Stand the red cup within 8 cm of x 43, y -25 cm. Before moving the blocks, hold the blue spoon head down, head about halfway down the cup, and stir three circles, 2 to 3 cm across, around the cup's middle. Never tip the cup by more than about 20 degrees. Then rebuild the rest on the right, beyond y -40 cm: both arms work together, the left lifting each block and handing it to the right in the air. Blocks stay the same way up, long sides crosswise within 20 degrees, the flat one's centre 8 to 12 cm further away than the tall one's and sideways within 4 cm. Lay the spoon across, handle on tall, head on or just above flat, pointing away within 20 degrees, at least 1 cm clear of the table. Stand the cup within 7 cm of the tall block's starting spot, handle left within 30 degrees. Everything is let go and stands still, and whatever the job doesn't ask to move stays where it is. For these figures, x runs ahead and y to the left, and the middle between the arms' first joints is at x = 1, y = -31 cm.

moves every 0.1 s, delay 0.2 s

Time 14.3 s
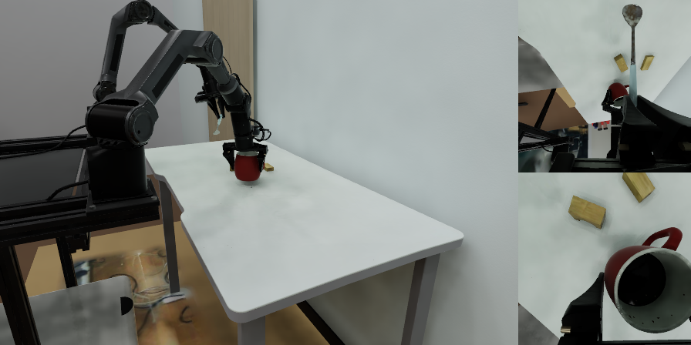C518 R492583511506597525597501474090 L465544549528590466591486539011

R501509511505501499490 L499493494488492497490
R501504510505501499490 L500493494487492497490
R500504508504501500514 L501494493487493497504
R500503507504501500511 L501494492487493497500
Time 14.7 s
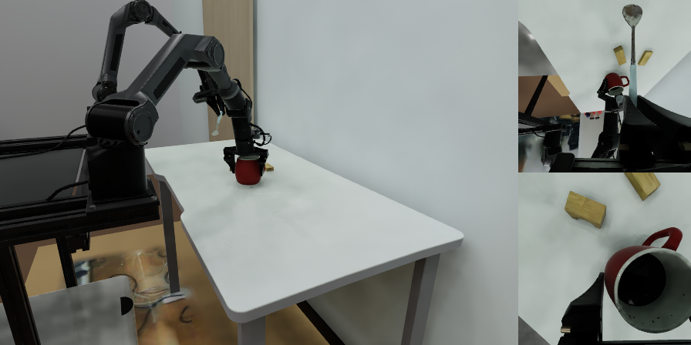C518 R492586512506596526597501475090 L466541548536584459586488549011

R500503506504501500508 L502495490487493497500
R498507502 L502495489487493496490
R495498493 L504495489487494496490
R493485487 L505495489487495496504
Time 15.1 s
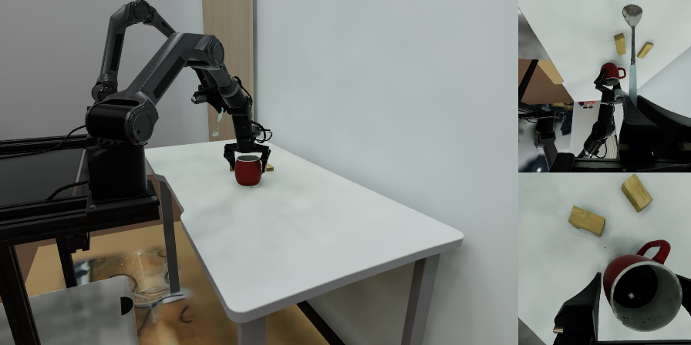C518 R493583515508595530597500475099 L467538547544576452581490558011

R493488487 L503497491490496498500
R493487483 L502500491490497499500
R491487477496501503500 L501502490490497499490
R490483473496501503500 L502502489490497499490
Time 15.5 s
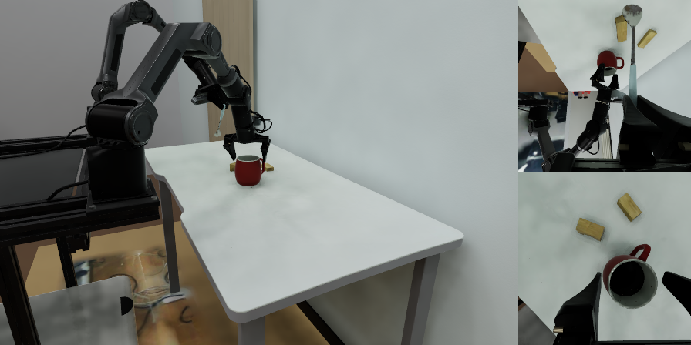C518 R493574514509594533597500475099 L469535545551568447577492563011

R491490479496501503500 L501504491492498500504
R494498471497501503500 L502504491491498500500
R495506460496501503500 L502503490490498500500
R497507453497501503500 L503503489490498499490
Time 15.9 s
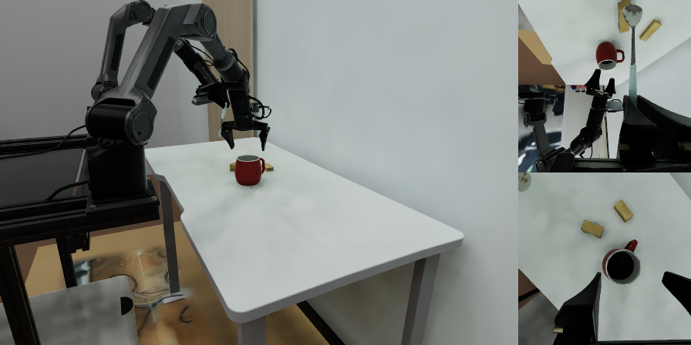C518 R492563509509594533597500475099 L471534543555563444575494566011

R497508464 L502503490491498500490
R497509470 L501504491492498500504
R497510473 L501504491492499500500
R497511473 L501505491493499500500
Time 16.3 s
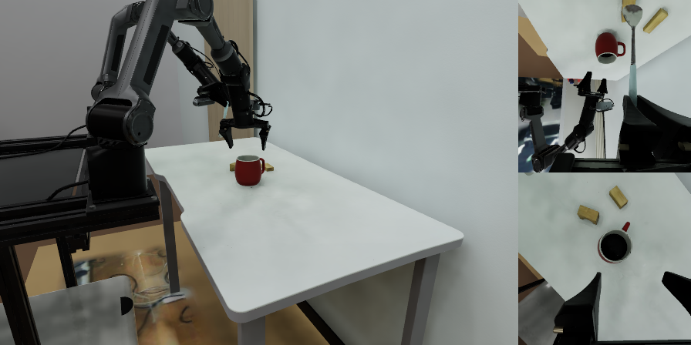C518 R492560497508595531597500474099 L473532542558557442573496568011

R497512476 L500505491493499501500
R497512480 L500506491494499501500
R496513484 L499506492494500502500
R496513486 L499506493495500502490
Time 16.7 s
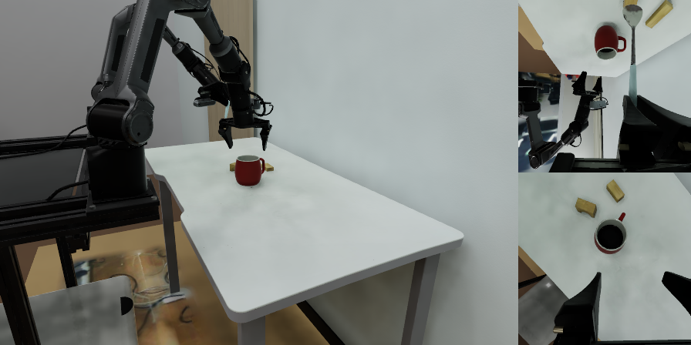C518 R493559490508594532597501475099 L474532541560553441571497570011

R496513487 L499506492495500502504
R496513486 L499506493495500501500
R496514486 L499506492495500501500
R496514486 L499506492495501501490
